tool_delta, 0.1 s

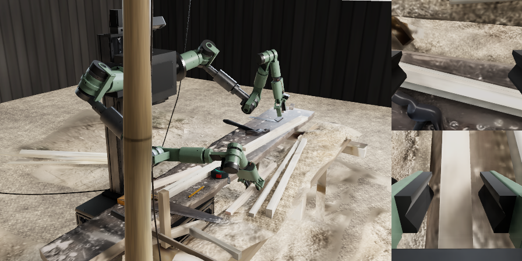R 250 822 1553, 32 77 56, 87 0 -50, 40. L 477 669 2104, 21 98 -2, -44 8 -89, 75. Camera 845, 0 34 94, 100 0 0

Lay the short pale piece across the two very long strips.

R505500493500500500501 L500500500
